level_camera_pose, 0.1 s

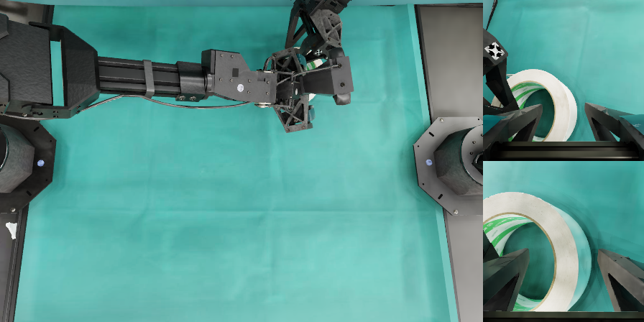R 125 634 370, -51 79 -34, -16 30 94, 53. L 148 638 283, 49 81 33, 19 27 -94, 53. Camera 680, 3 98 21, 100 -3 0
R531659342449579466484530594053 L537659321549581533519527406053

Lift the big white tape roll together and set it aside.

R533646344448579468483528595054 L535645320551580533520527406054
